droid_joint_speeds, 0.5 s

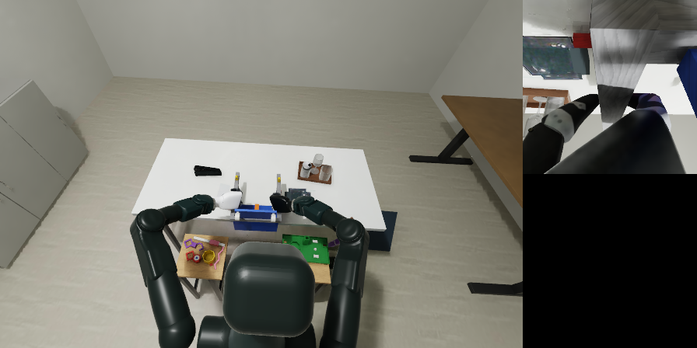R joints -93 -34 111 27 -60 -8 -25, 580 -51 129, 63 6 -78, -9 100 1, 20, tips 7 77 187, 23 118 186, 7 87 132, -14 98 127, -34 112 121. L joints -95 48 -114 12 67 3 28, 576 172 143, 64 -2 -77, 3 -100 5, 35, tips 10 99 184, 0 139 195, 15 94 146, 37 102 140, 57 114 132. Camera -41 1 1134, 62 4 -78, 10 -99 2

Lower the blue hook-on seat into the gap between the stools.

[0.00, 0.00, 0.00, 0.00, 0.00, 0.00, 0.00, 1.00, 0.000, 0.000, 0.000, 0.000, 0.000, 0.000, 0.000, 0.000, 0.000, 0.000, 0.000, 0.000, 0.000, 0.000, 0.000, 0.04, -0.02, 0.00, 0.02, 0.03, 0.05, 0.00, 1.00, 0.001, 0.008, -0.006, 0.002, -0.014, -0.003, 0.000, 0.000, 0.000, 0.000, 0.000, 0.000, 0.000, 0.000, 0.000]
